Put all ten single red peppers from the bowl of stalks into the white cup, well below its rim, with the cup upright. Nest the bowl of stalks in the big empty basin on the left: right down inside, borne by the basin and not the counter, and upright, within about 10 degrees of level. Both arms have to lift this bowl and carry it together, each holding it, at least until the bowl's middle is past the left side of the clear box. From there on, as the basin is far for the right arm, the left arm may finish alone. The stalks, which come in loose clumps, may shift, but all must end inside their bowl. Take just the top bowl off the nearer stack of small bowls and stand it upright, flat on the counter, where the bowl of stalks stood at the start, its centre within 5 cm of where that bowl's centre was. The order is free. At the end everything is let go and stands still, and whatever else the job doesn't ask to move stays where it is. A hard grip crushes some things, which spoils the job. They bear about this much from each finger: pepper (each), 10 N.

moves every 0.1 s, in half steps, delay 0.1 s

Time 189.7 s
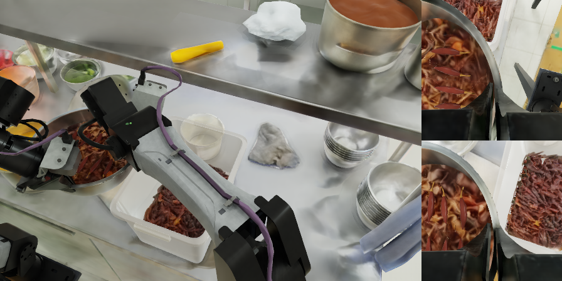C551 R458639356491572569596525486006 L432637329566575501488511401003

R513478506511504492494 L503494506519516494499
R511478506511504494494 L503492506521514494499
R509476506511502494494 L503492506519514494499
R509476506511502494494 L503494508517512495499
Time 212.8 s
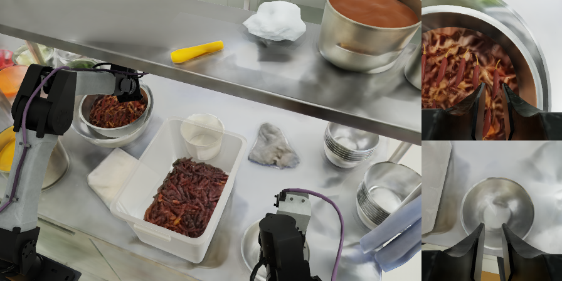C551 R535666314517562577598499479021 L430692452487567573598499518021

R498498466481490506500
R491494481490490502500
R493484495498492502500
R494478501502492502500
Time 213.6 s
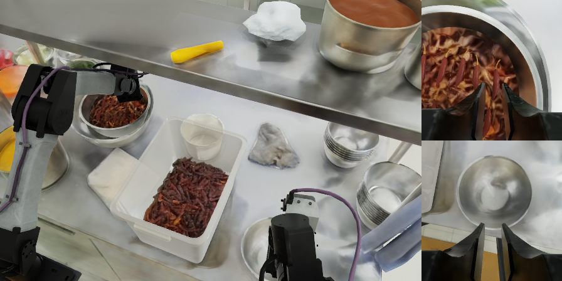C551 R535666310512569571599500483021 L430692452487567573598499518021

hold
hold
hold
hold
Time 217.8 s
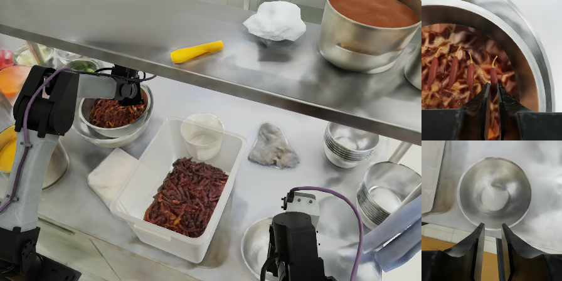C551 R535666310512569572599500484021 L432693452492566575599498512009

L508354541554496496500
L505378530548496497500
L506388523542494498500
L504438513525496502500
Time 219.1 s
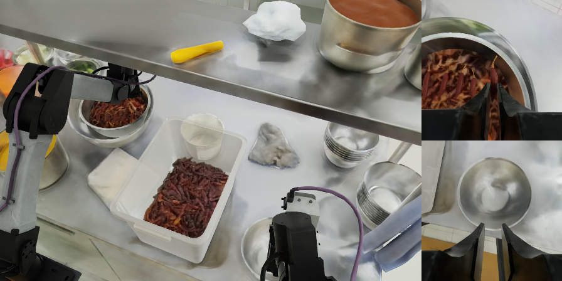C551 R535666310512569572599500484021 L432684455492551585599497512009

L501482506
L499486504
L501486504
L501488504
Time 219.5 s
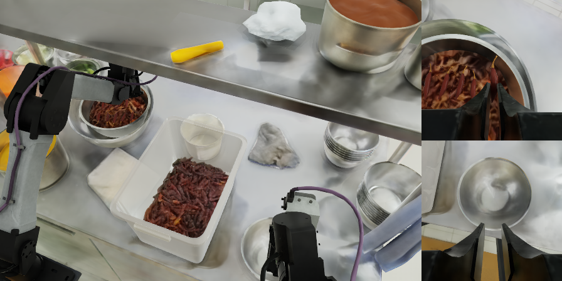C551 R535666310512569572599500484021 L432683455490550586599497513009

L503488504
L503488504
L503490504
L501490504
L503490504
L503490504
L501490504
L501490504
L502490502
L503490504
L500490502
L502490502
L500492502
L500494502
L500496502
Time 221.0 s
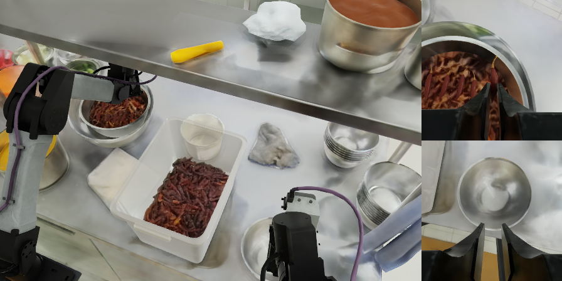C551 R535666310512569572599500484021 L432682455490549586599497513009

hold
hold
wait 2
L517478517508512501500
L535454536518524499500
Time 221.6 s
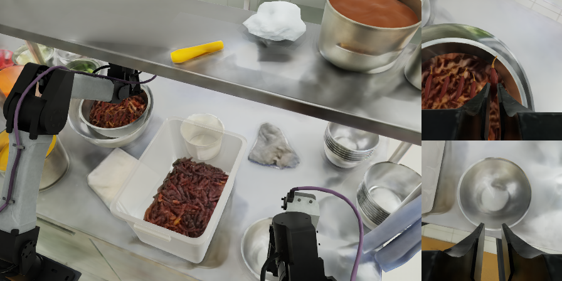C551 R535666310512569572599500484021 L432682456490549587599497513009

L566454541519550507500
L592466538521574514500
L611486527521594527500
L625504514523606535500
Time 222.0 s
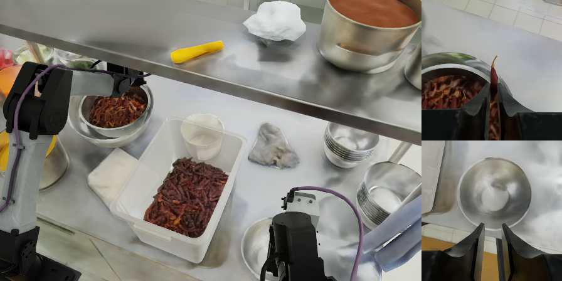C551 R535666310512569572599500484021 L439672462506541591600500493009

L628536497517610538500
L631570480509610539500
L628590465505606538500
L623600451502602536500
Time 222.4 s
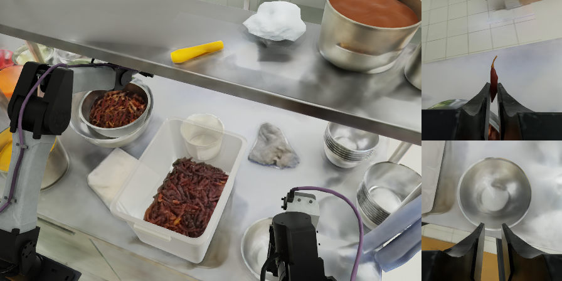C551 R535666310512569572599500484021 L456664465543532584585518450009

L617602438496596531500
L611600429491592526500
L600604413480584524500
L591610398471578521500
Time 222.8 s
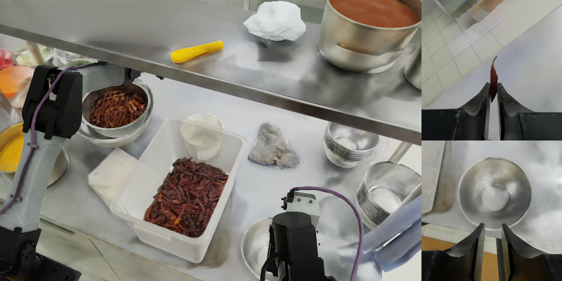C551 R535666310512569572599500484021 L473664462570535563554533422009

L586614379461572519500
L581618365455568518500
L576618346446562518500
L573618330440558519500
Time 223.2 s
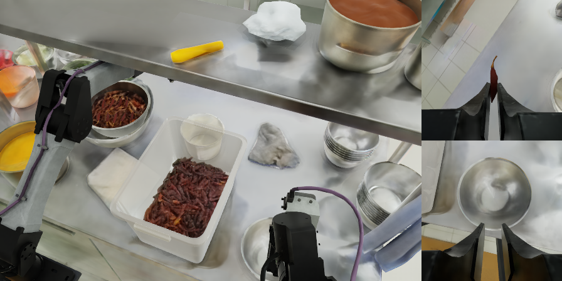C551 R535666310512569572599500484021 L487664451582544537525531408009

L555614344442546519500
L539610365446536516500
L510618399452524515500
L488624425456516514500
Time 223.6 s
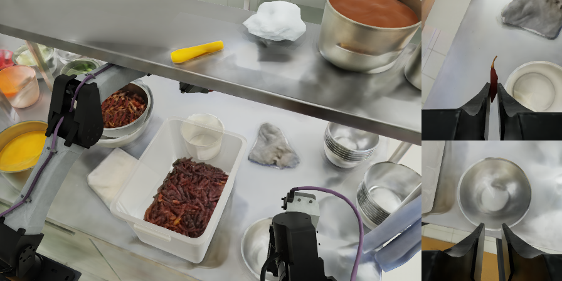C551 R535666310512569572599500484021 L498666433584553513504518402009

L482618446463510511500
L484604458469508508500
L487592464474508505500
L488590466474508505500
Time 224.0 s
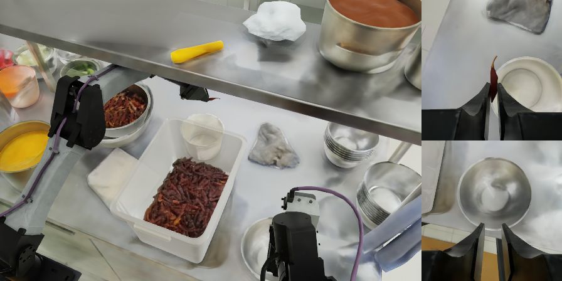C551 R535666310512569572599500484021 L497670429582556508501512401009

L488590466474508505500
L490590465474508505500
L490584467476506504500
L491566473480504504500
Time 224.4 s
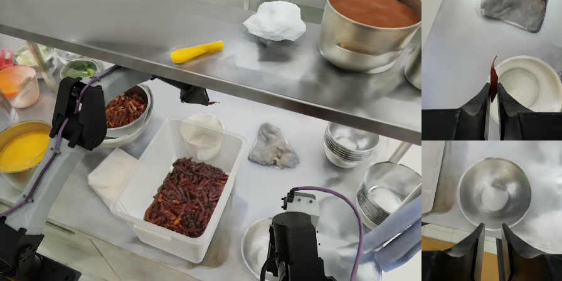C551 R535666310512569572599500484021 L497677427582557502499506400009

L495536483488502502500
L499506496
L500490502
L501490504
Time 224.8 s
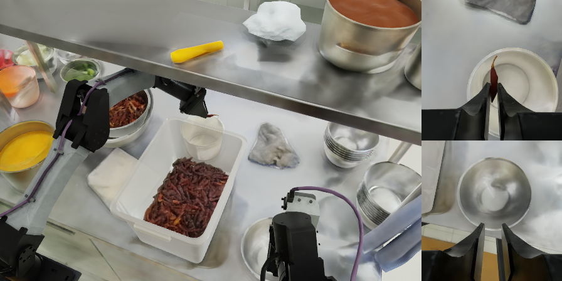C551 R535666310512569572599500484021 L496683424581558497497499400009

L501490504
L501492506
L499492506
L501492506
L501492504
L501492504
L501492504
L501492504
L501492504
L501492504
L501492504
L501492504
L501492504
L504500509505498505500
L507506515510496508500
L506534513509496519500
L499568506507494527500
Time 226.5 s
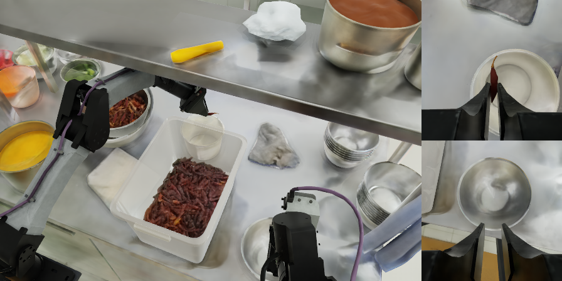C551 R535666310512569572599500484021 L496681425581559500498502400009

L495600495502494534500
L492630477495496542500
L491630473495496542500
L487616474497498539500
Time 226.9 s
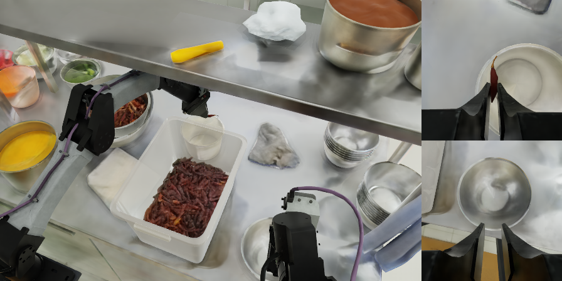C551 R535666310512569572599500484021 L497689427574567504501506400009

L481592473494498532506
L477578474492500524506
L492500499501500504505
L510430523512502486500
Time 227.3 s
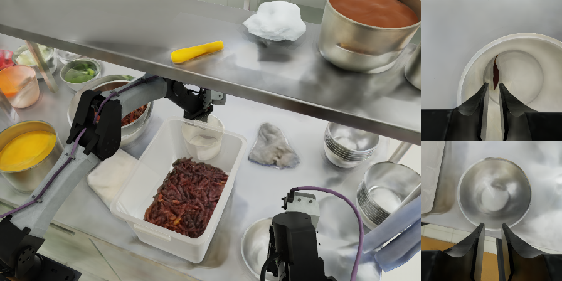C551 R535666310512569572599500484021 L496697424567574504501505400013

L509384529511504470500
L516340530510508455500
L486330559516500452506
L458346585520492454506
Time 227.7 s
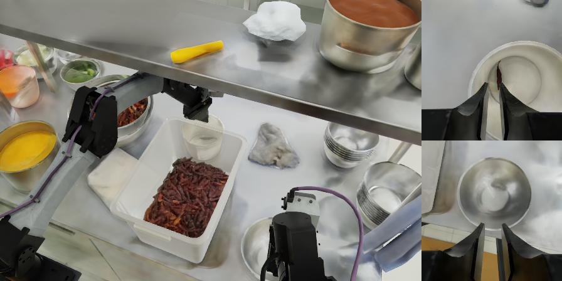C551 R535666310512569572599500484021 L497687427574567505500507400015

L426394617526474465500
L406434641532458474500
L404452645536444477500
L411446646542436476500
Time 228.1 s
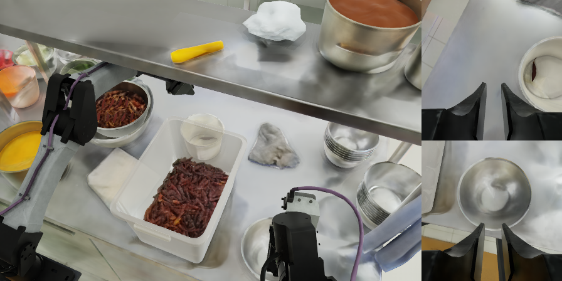C551 R535666310512569572599500484021 L481675447582552526519518404019

L405430637538422475500
L394410633535408471500
L374408612522394465500
L353412600511382459500
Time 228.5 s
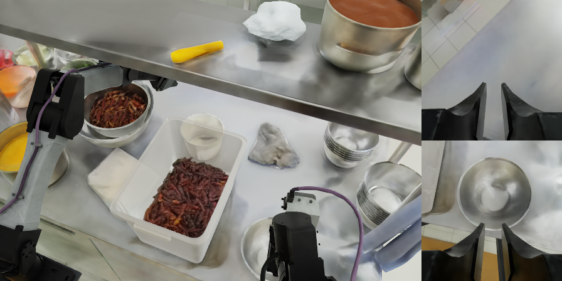C551 R535666310512569572599500484021 L467677459571545554550522416019

L333448565487368462500
L321482534469358461500
L330498504465364466500
L343506486468374471500
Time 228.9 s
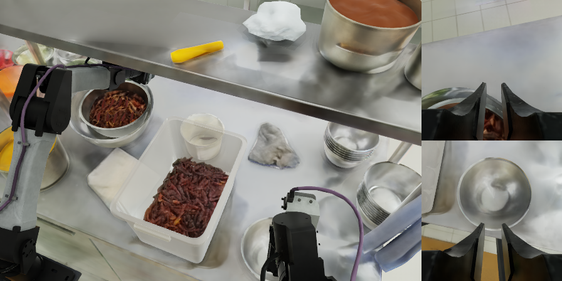C551 R535666310512569572599500484021 L445676466536545581590506457019

L376566453459404489500
L404624428448430503500
L436610438457456508500
L458578457471472507500
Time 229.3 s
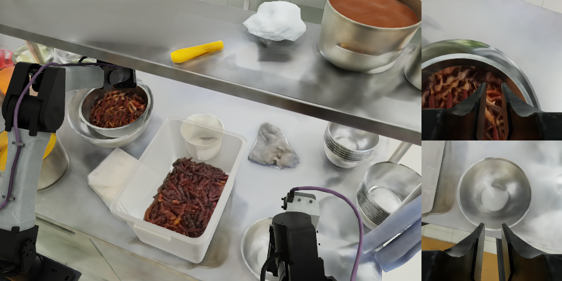C551 R535666310512569572599500484021 L430683460505560580600496497019

L469558473483480507500
L474550482487484506500
L475546486489488508500
L477546488489488508500
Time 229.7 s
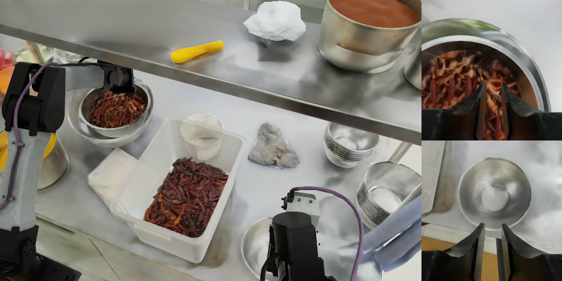C551 R535666310512569572599500484021 L428686457500565576600496503019

L480540489491490508500
L486528492495494505500
L492510499
L499496504
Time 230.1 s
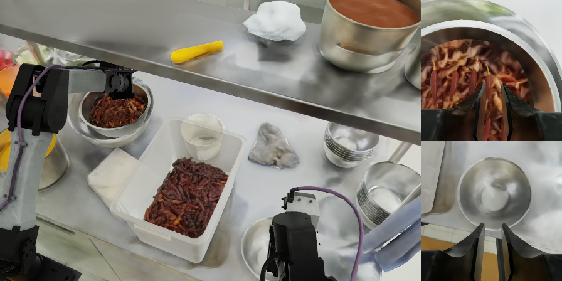C551 R535666310512569572599500484021 L425692455495569573600500507019

L501494504
L501494504
L501494504
L501494504
L503494504
L503494504
L503494504
L503494504
L503494504
L503494504
L503496504
L503496504
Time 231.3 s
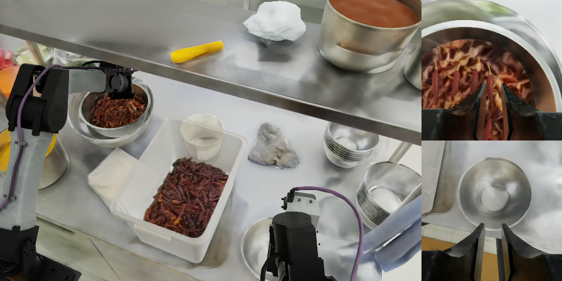C551 R535666310512569572599500484021 L425692455494568573600500508019

L502496502
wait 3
L497514496496498501500
L494530491494494501500
L492540489492492501500
L489548486490490502500
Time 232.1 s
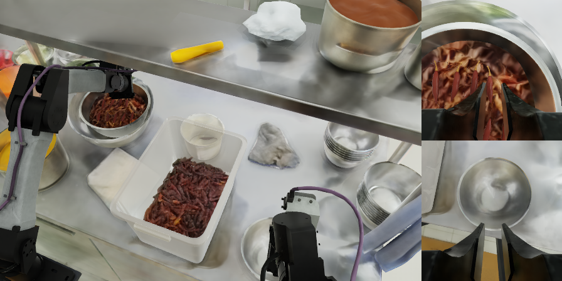C551 R535666310512569572599500484021 L425692455495568573600500508019

L489548486490490502500
L490538488492492501500
L490528492494492503500
L490522492494494503500
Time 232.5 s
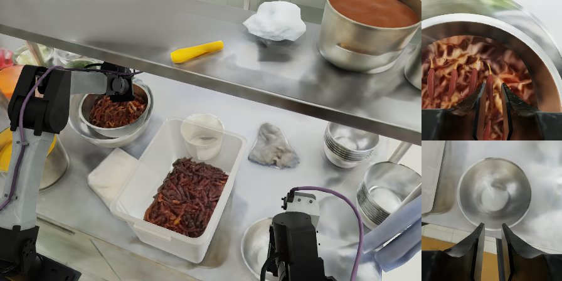C551 R535666310512569572599500484021 L425695455494569572600499509019

L490522492494494503500
L490522492494494503500
L492522491494494503500
L495518493496496503500
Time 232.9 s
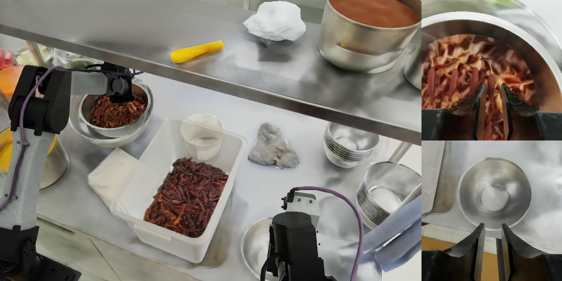C551 R535666310512569572599500484021 L424696454492570571599500511019

L497508494
hold
hold
hold
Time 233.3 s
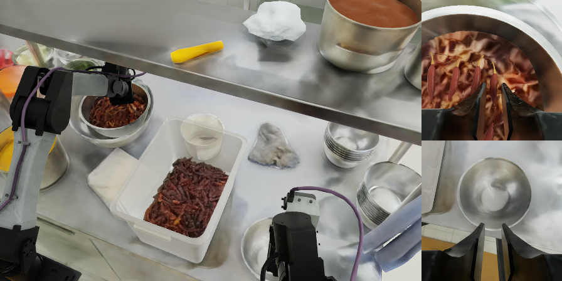C551 R535666310512569572599500484021 L423698454491570571599501513019

hold
L502502498498502500489
L502502498498502500489
L502500498498502500493
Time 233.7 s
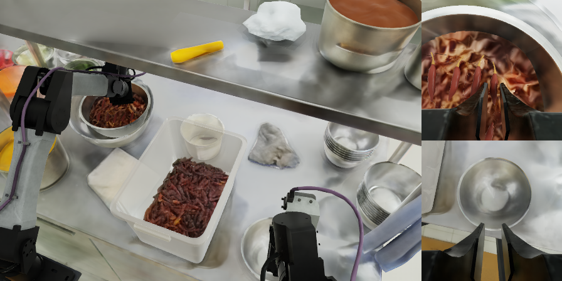C551 R535666310512569572599500484021 L423698454490570570599501513012

hold
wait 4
L506436519515500495500
L511372541533500492500
L512352545543500492500
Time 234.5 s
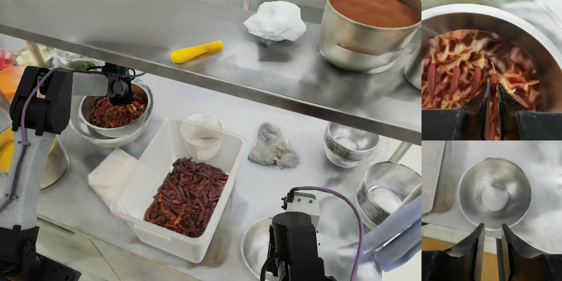C551 R535666310512569572599500484021 L423698454490571570599501513009

L513334547553500492500
L511334549558500494500
L508348545556500496500
L503368540550498497500
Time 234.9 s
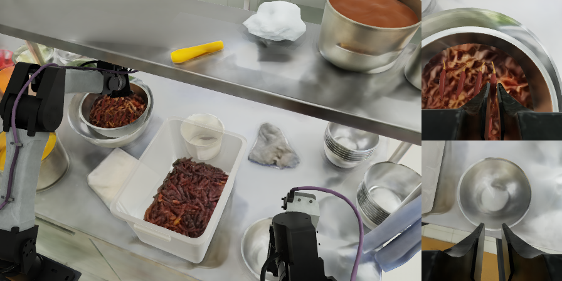C551 R535666310512569572599500484021 L423685456492560579599497513009

L504380534544498496500
L504436520526498499500
L501488508511500502500
L503488506509500503500
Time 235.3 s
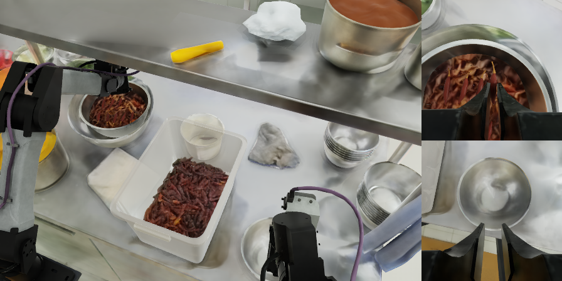C551 R535666310512569572599500484021 L423683457491556583599496513009

L503484508511500502500
L503484508511500502500
L504482509510500500500
L506478513510500500500
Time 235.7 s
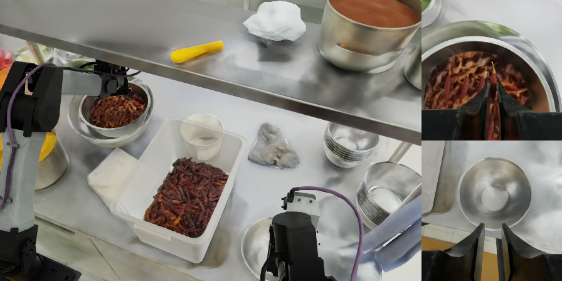C551 R535666310512569572599500484021 L422684456491556582599497513009

L506476513512500500500
L506476513512500500500
L506480511510500500500
L507484507506502501500
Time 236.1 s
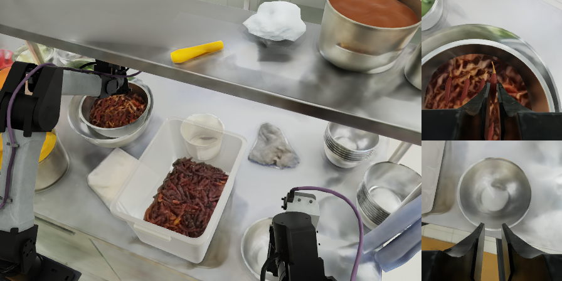C551 R535666310512569572599500484021 L422683457490554583599497514009

L507486505
L502490502
L500492502
L500494500
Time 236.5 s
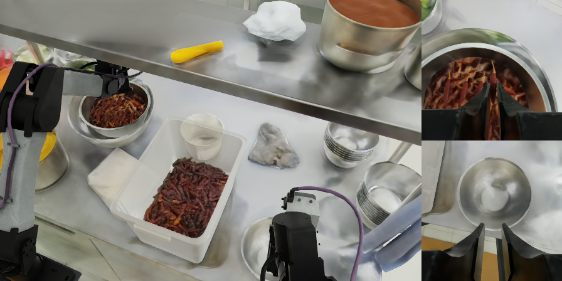C551 R535666310512569572599500484021 L423682458490553584599498513009

L500494500
L500494500
L500494500
L500494500
L500494500
L500494500
L500494500
L500494500
L500494500
L500494500
L500494500
L500494500
L520470523512512500500
L540446543520526500500
L583444552528558509500
L620446555531586517500
L653460545535608526500
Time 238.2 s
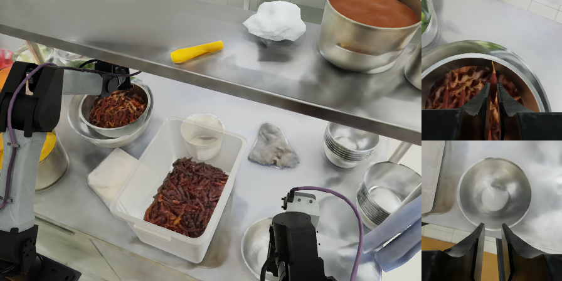C551 R535666310512569572599500484021 L429676462503546589600502495009

L672484530534622532500
L673528503523622535500
L666564476509620537500
L654574454502614534500
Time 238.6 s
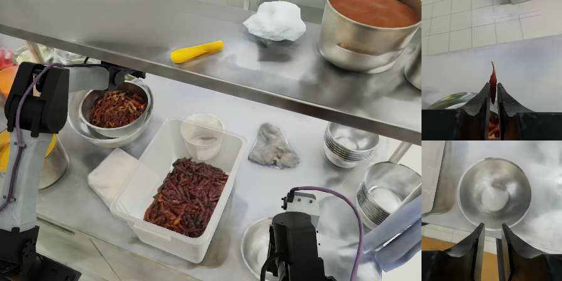C551 R535666310512569572599500484021 L449668467540534585586518452009

L647572437497608531500
L633574413484598523500
L621582395471588519500
L609586371458580518500
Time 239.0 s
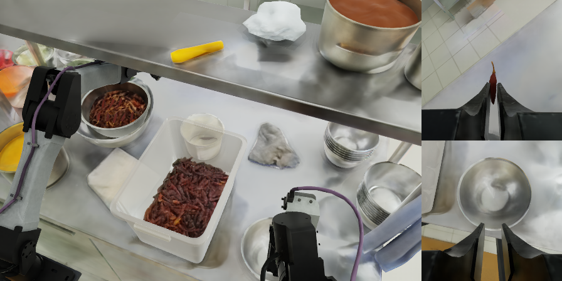C551 R535666310512569572599500484021 L472667461572540556547532418009

L600590354450576517500
L601594331444570516500
L605596316442566517500
L583628332445548524500
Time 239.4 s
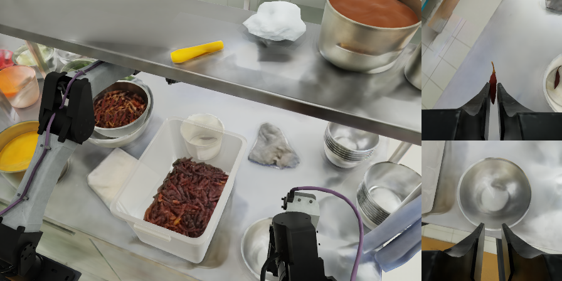C551 R535666310512569572599500484021 L486667448582549530519525405009

L558654359451532531500
L520676397460516540500
L489684429469504544500
L471668452478496545500
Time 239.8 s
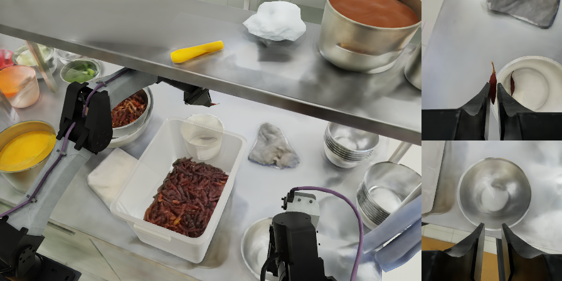C551 R535666310512569572599500484021 L499683429577564507500512401009

L467646463483494542500
L470624461482498534506
L472612456478500526506
L489526482488502502505
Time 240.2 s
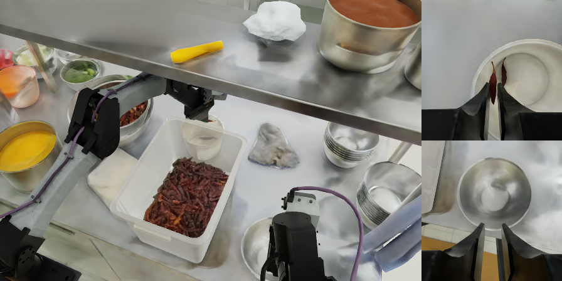C551 R535666310512569572599500484021 L496693427567574508501510401011

L504446509501504482500
L505396517499506464500
L510346521501512449500
L470344560507500448508
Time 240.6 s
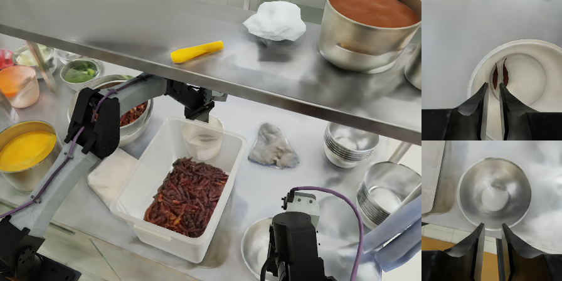C551 R535666310512569572599500484021 L497690427570571507500510401014

L431372590510488453508
L393422625518468464505
L374464647521452472500
L370476648526440473500
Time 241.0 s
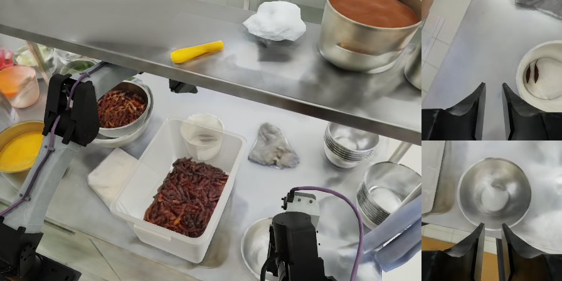C551 R535666310512569572599500484021 L485670443581554523513521403021

L371466650531430472500
L358454634523412471500
L342440626516398467500
L314464587490378467500
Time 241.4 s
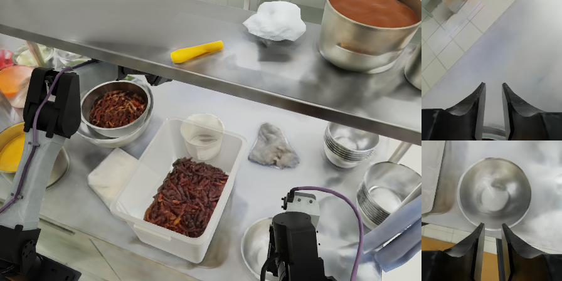C551 R535666310512569572599500484021 L463673461570545555548526416021

L292496554467364465500
L297520514455366465500
L313534491454374470500
L360600446440406484500
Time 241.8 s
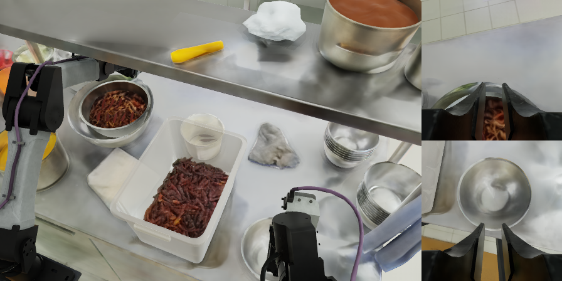C551 R535666310512569572599500484021 L435672469533548581590510458021

L403662412428434497500
L445648419439462499500
L466616437455476500500
L478592459469486499500
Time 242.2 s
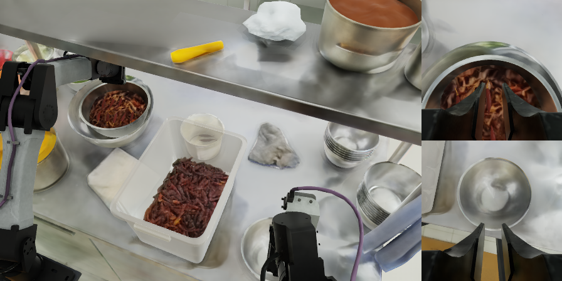C551 R535666310512569572599500484021 L421681462510564576599501486021

L482582469476490500500
L485578472478492500500
L485576474480492500500
L488570478482494501500
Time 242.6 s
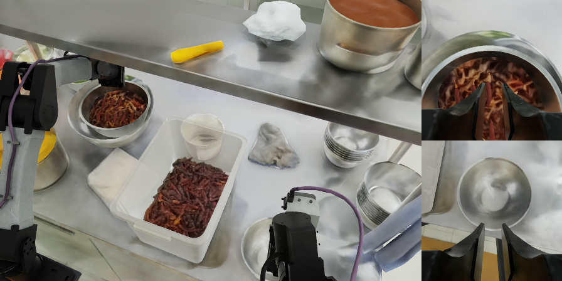C551 R535666310512569572599500484021 L420685459508569572599500489021

L489552484486496501500
L490524492494498501500
L494500501
L497488507
